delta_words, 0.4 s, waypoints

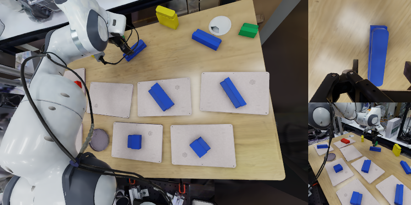R -310 615 339, 2 100 5, -57 -3 82, 73. Camera 700, -28 95 11, 96 28 0

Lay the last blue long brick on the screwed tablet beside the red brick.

R left 4 down 9 away 3 tipnear 1 ccw 1 tipleft 1 open 1
